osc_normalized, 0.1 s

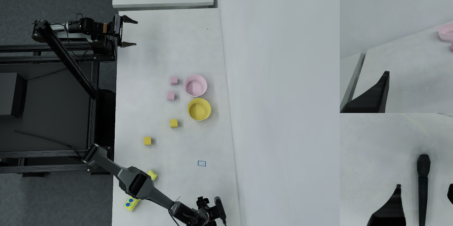R 503 -550 49, 34 10 -94, 26 -97 -1, 69. L 179 297 160, 96 -1 -27, -10 -94 -33, 100. Camera 331 -473 1297, 1 29 -96, 100 -3 0

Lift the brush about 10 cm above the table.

[0.000, 0.000, 0.000, 0.000, 0.000, 0.000, -0.37, 0.000, 0.000, 0.000, 0.000, 0.000, 0.000, -1.00]
